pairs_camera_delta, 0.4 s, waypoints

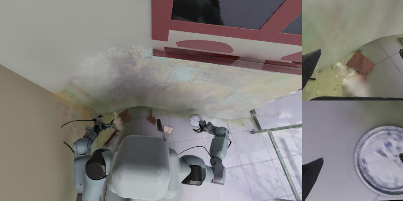R 437 244 1369, -43 -5 90, 64 -72 27, 101. L -341 133 1092, 27 -49 83, 95 30 -13, 101. Camera 1433, 1 -34 -94

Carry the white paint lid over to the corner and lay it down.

R: position x=+0 y=+7 z=+14 rotation rx=+0.0 ry=+0.1 rz=-0.1 grip=-28
